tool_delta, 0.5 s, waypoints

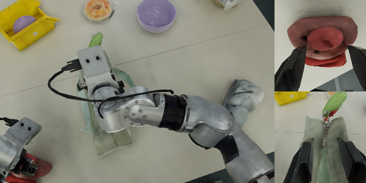R -96 507 291, -30 55 78, 94 1 35, 33. L -272 614 97, 0 100 -1, 89 -1 -46, 56. Camera 695, 0 90 43, 100 0 0

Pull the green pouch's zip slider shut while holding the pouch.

R492505542492494505499 L500500470500500499510
